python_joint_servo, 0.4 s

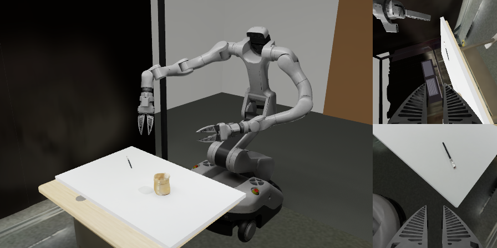R joints -12 -38 -46 -62 0 -56 63, 548 -302 84, 32 23 -92, 67 -74 4, 35. L joints 67 43 51 -106 71 29 8, 451 42 126, 91 -41 -1, 10 26 -96, 38. Base. Camera 1825 1186 847, -70 -63 -34, -67 74 0
right.servo_j([-0.204, -0.669, -0.811, -1.074, 0.005, -0.969, 1.102])
right.gripper.move(0.035)
left.servo_j([1.169, 0.743, 0.891, -1.854, 1.247, 0.499, 0.145])
left.gripper.move(0.038)
base.move(0.000, 0.000, 0.000)

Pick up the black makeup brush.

right.servo_j([-0.094, -0.661, -0.958, -0.956, 0.064, -0.888, 1.128])
right.gripper.move(0.036)
left.servo_j([1.133, 0.785, 0.918, -1.866, 1.340, 0.477, 0.114])
left.gripper.move(0.040)
